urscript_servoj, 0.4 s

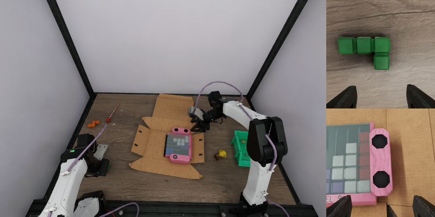R joints 12 113 88 -49 -36 -65, 396 -116 103, 8 62 -78, 99 -14 -1, 55. L joints 12 53 35 -59 4 17, 161 328 66, 23 -3 -97, -9 -100 1, 45. Camera -130 48 804, 68 0 -73, 2 -100 1
servoj([0.2153, 1.9770, 1.5365, -0.8595, -0.6269, -1.1391]) # right
rq_move(95) # right
servoj([0.2015, 0.9203, 0.6026, -1.0334, 0.0776, 0.2985]) # left
rq_move(124) # left

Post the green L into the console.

rq_move(92) # right
servoj([0.1674, 0.9761, 0.4872, -0.8440, 0.0691, 0.2692]) # left
rq_move(123) # left
